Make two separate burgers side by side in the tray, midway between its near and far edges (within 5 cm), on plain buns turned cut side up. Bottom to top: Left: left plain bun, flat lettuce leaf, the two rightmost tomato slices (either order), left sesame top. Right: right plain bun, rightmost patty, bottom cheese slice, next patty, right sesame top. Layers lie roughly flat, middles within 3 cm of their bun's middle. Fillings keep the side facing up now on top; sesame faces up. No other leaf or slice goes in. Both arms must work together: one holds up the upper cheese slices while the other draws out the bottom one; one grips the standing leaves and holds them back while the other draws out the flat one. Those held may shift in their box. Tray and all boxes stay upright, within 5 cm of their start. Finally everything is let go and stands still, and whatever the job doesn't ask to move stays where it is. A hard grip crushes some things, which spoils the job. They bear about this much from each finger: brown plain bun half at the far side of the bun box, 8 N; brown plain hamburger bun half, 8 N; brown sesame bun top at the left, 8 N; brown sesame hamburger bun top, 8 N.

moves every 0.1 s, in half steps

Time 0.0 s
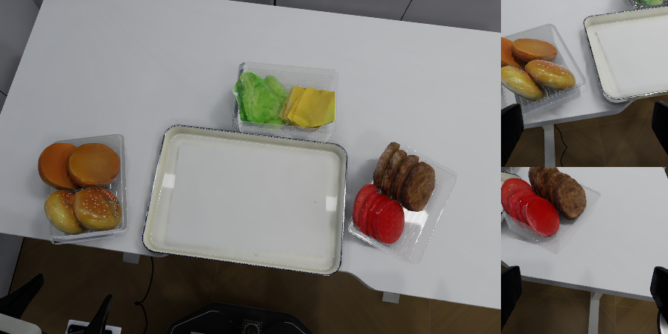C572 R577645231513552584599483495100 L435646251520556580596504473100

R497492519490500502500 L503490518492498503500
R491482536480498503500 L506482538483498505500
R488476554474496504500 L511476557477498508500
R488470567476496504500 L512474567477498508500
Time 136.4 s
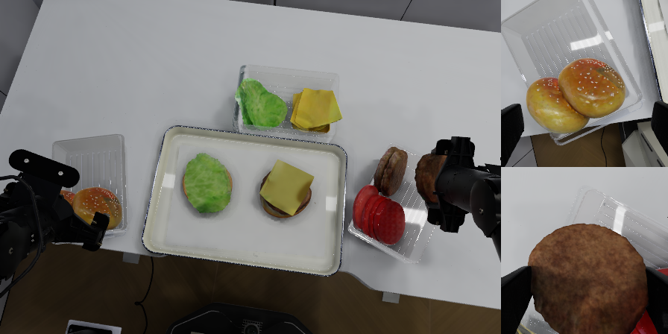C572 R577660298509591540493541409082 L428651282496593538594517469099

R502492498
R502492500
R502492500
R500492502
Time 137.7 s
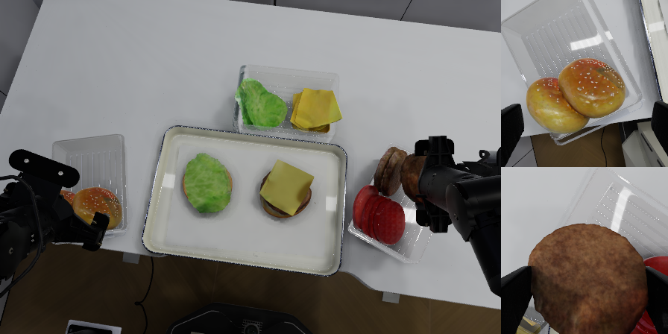C572 R569657297513590540509540409082 L428651282496593538594517469099

R425488499497466468500
R423492500497466468500
R421504500497466466500
R417514499495468466500
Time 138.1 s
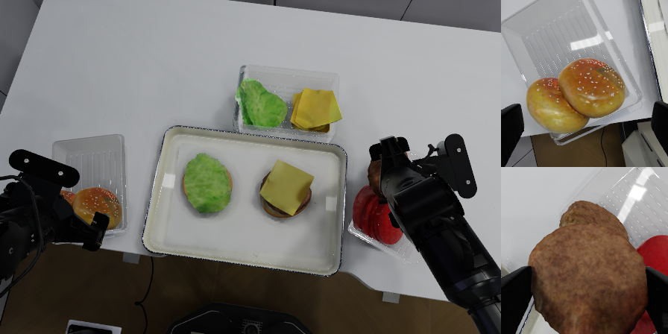C572 R555655297520588544535535413082 L428651282496593538594517469099

R443514501496480476500
R445518500497480478500
R438522502496478476500
R443522501496480476500
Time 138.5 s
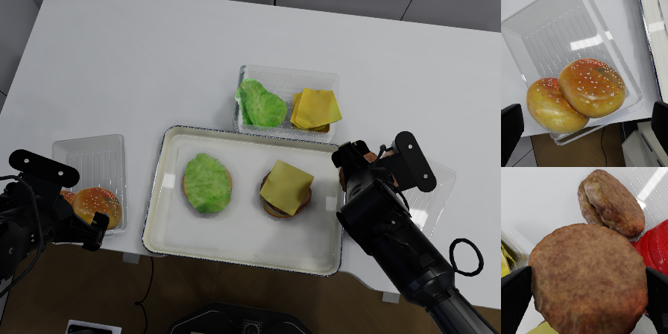C572 R544657297524586545550529418082 L428651282496593538594517469099

R437524500496478476500
R431528501498478476500
R438528502498480476500
R431530501498478476500
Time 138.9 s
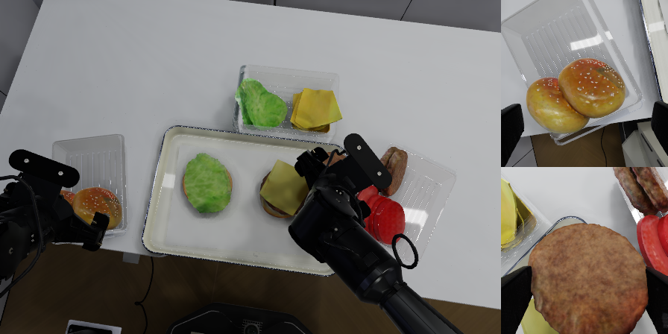C572 R533661297527583548563522426082 L428651282496593538594517469099

R427530501498476474500
R435528500498478476500
R441530499499480478500
R451530499499482480500
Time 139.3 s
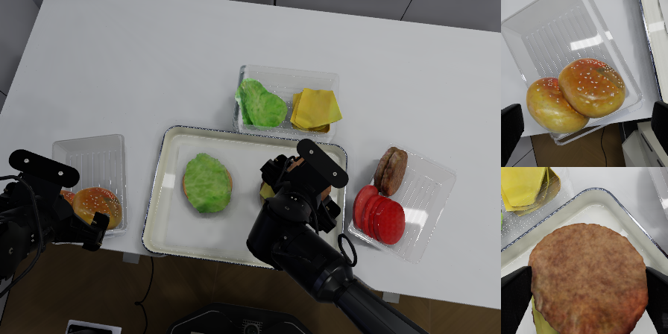C572 R522665297530581551573514434082 L428651282496593538594517469099

R458528501499484480500
R466524501499486482500
R478518499498490486500
R488520500498492490500
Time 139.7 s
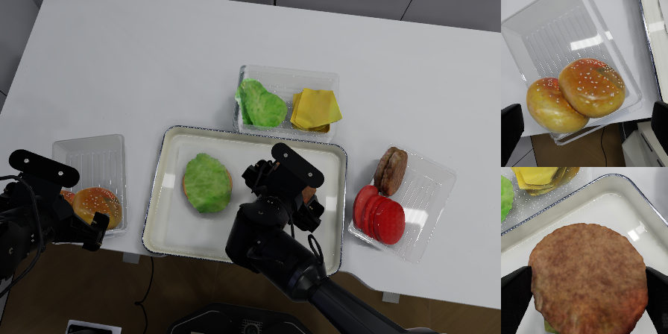C572 R517668297531579552578510438082 L428651282496593538594517469099

R492522499499494492500
R494526501501494492500
R492528501501494492500
R492528499501494492500
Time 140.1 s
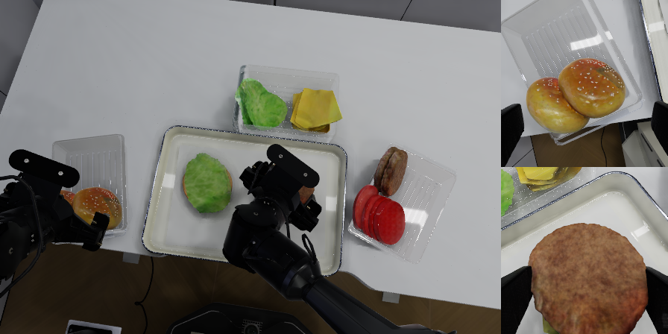C572 R516670297533579553580507440082 L428651282496593538594517469099

R491530497499494492500
R491528497499496494500
R494524499
R496518499
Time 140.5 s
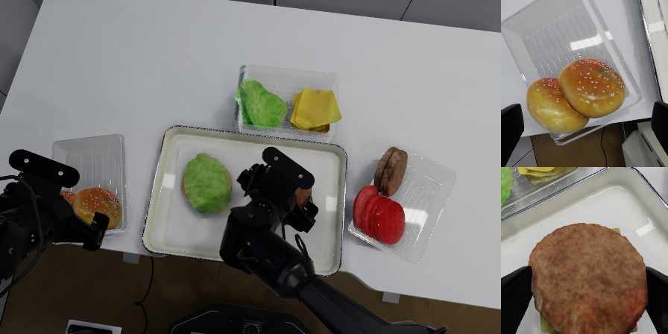C572 R515672297533578552580506441082 L428651282496593538594517469099

R498514498
R498514498
R498514498
R498514498
R498512498
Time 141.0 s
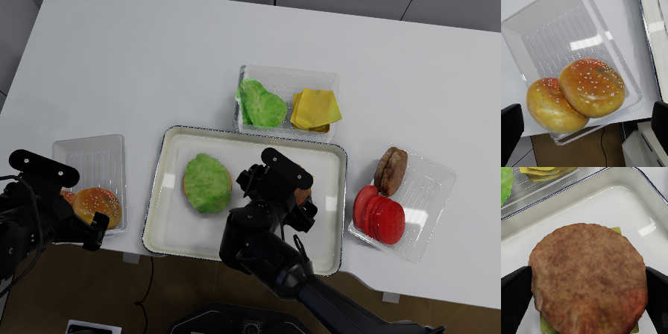C572 R515673297533578553581506441082 L428651282496593538594517469099

R500510498
R500508498
R500506498
R500504498
R500504498
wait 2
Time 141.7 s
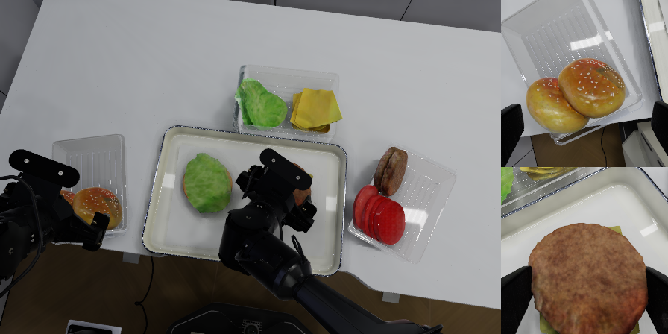C572 R515673297534578553581505442082 L428651282496593538594517469099

R500502498500500500518
R500502498500500500518
R500502500500500500510
R500496502
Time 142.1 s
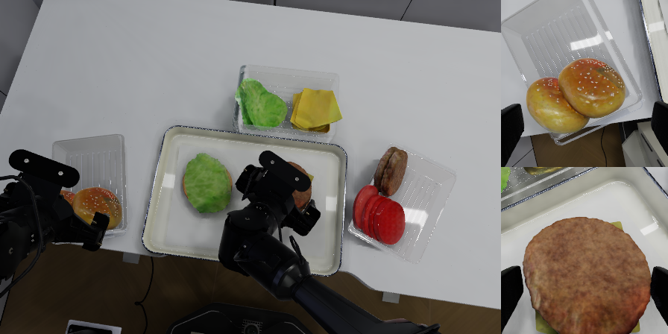C572 R515675297534578553581504442098 L428651282496593538594517469099

R500494502
R500494502
R504460497
R509428491
R524424486500510512500
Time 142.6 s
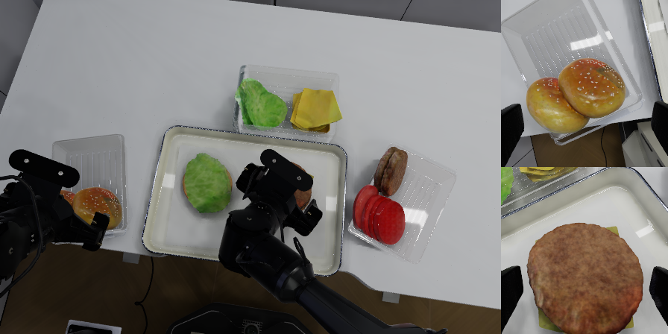C572 R515672296534578553581504442098 L428651282496593538594517469099

R538432484497522523500
R552450484495530531500
R566464484493534533500
R572470481493534533500
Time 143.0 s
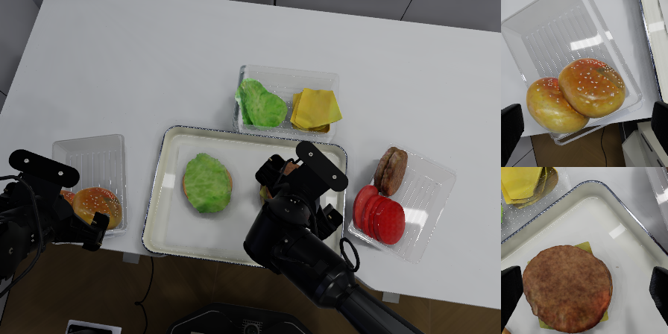C572 R523662293528584546569515430098 L428651282496593538594517469099

R570472481495534535500
R564474482496534537500
R560476485498534539500
R558480485498534539500
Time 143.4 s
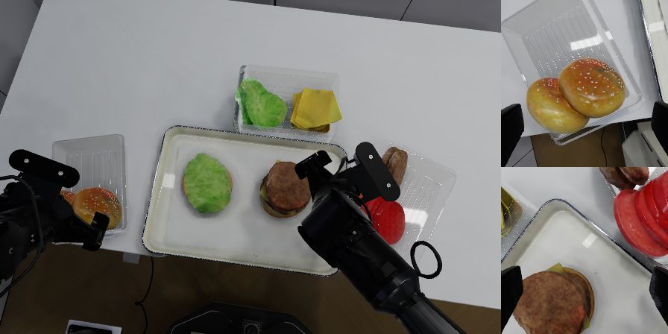C572 R534658290519590539550525417098 L428651282496593538594517469099

R554484484498532539500
R556490483496532537495
R556494483496532537495
R554502484498532537492
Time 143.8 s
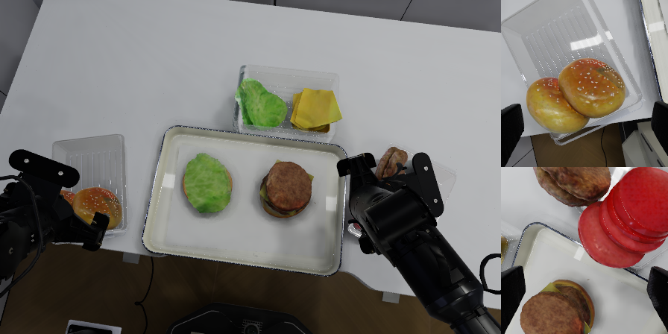C572 R544657288508594533526531408093 L428651282496593538594517469099

R552508484498530537492
R531504489500520526492
R527504492501516522492
R525506492501516522492
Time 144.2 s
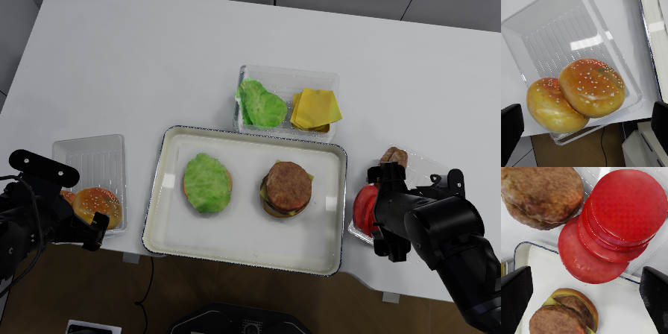C572 R551659285498595531508531405081 L428651282496593538594517469099

R529508491501518522492
R517502495502512516492
R514500498502510514492
R514498500502508512492
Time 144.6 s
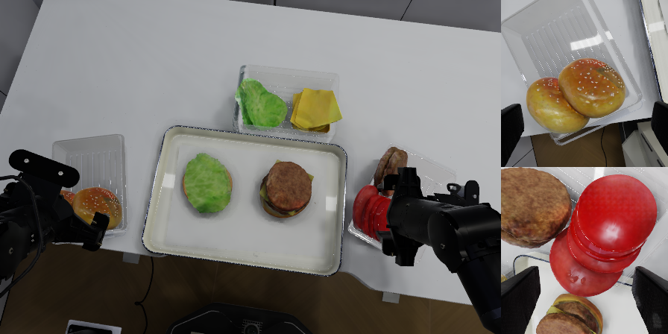C572 R554661284492595531497531405070 L428651282496593538594517469099

R516500498502508512492
R516500498502508512492
R514500498502510512492
R514500498502510512492
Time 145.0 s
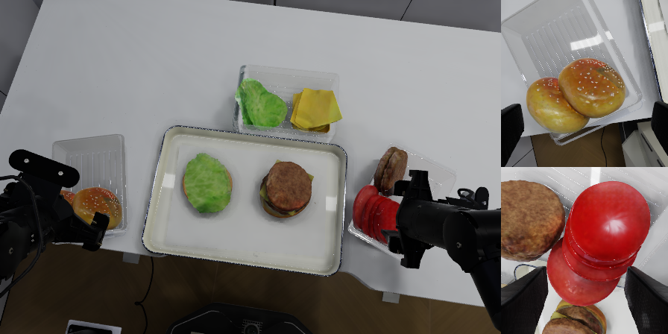C572 R557662283489595530490529405058 L428651282496593538594517469099

R510498498504506510492
R506496501505502505492
R502494502505500503492
R503492504504500501492
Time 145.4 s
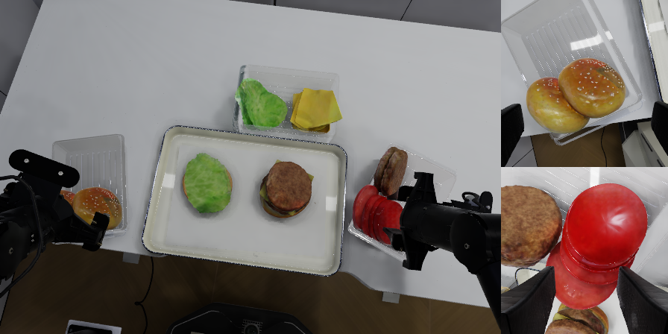C572 R558663283487594531487529405048 L428651282496593538594517469099

R503492504504500501493
R503492504
R500494502
hold
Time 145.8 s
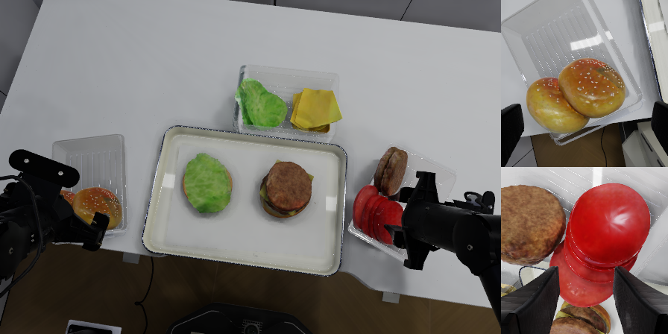C572 R558662283486594532487530406041 L428651282496593538594517469099

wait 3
R500504502489512506500
R500508502479524511500
R498512502472534514500
R498516500468536517500
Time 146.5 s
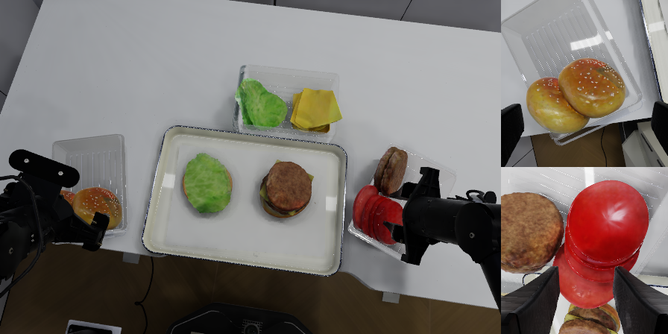C572 R558662284485595527474522406041 L428651282496593538594517469099

R494520503468536515500
R492520503468534513500
R481532509473524498500
R474542512478514487500
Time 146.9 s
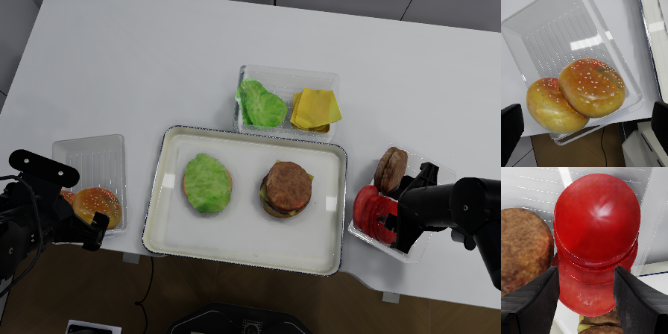C572 R557666286484597516458508410041 L428651282496593538594517469099

R487544506486506486505
R510538496490502489505
R523530494495500493518
R527530494495500493516
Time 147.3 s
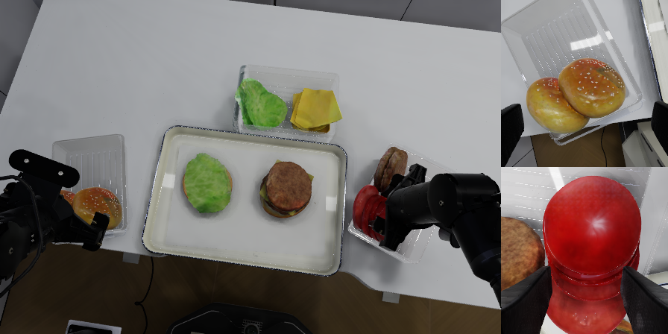C572 R557671285488599512457506410057 L428651282496593538594517469099

R530528495493500493523
R530526497493500491516
R530528495493498495514
R527528494495498497508
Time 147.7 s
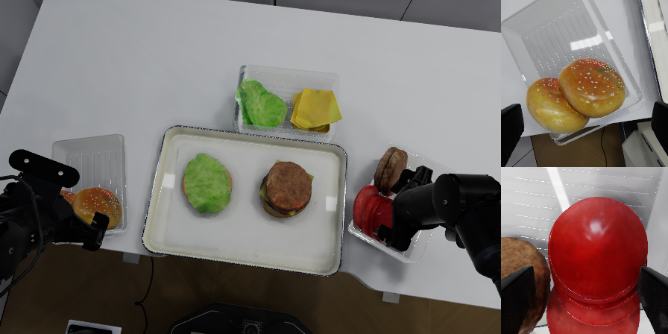C572 R561673285491599510457505410080 L428651282496593538594517469099

R525526492
R516520496
R514518496498500500507
R514520496498500502507
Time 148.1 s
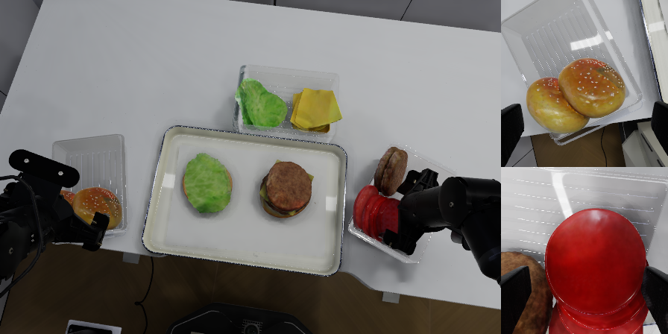C572 R564675285491599511457506410087 L428651282496593538594517469099

R515522494
R513520494
R512518496
R508514497
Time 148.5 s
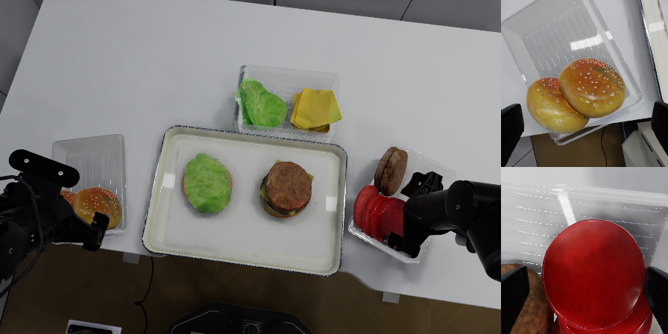C572 R566677284490599511457506410089 L428651282496593538594517469099

R504512497
R501510496
R499510496
R502510498
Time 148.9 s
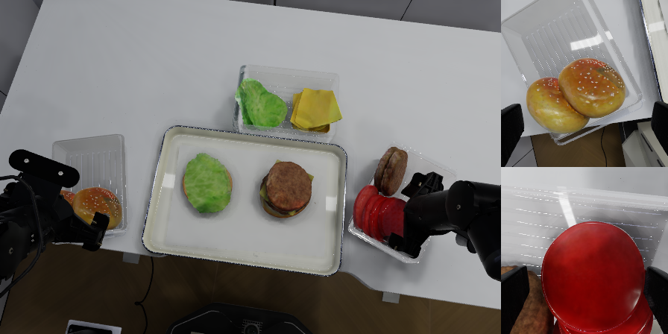C572 R566678284490599511457506410089 L428651282496593538594517469099

R500508498
R500506498
hold
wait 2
R498502500500500502495
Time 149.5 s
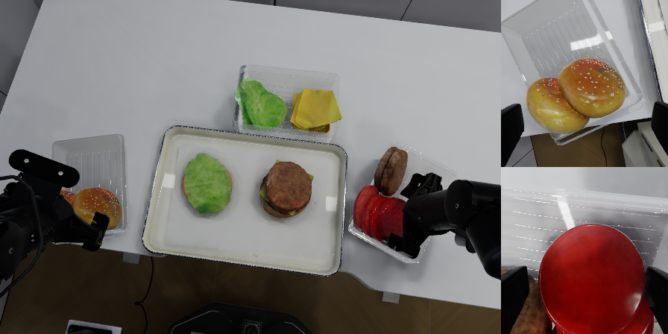C572 R566678284490599510457505410088 L428651282496593538594517469099

R498504500500500502495
R498502500500500500492
R500502502500500500492
R500500502500500500492
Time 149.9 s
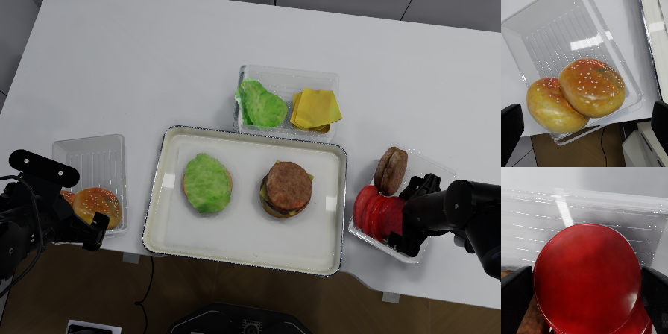C572 R566679284490599509457504410081 L428651282496593538594517469099

R498500502500500500492
R500500502500500500495
R500500502500500500495
R500500502500500500506
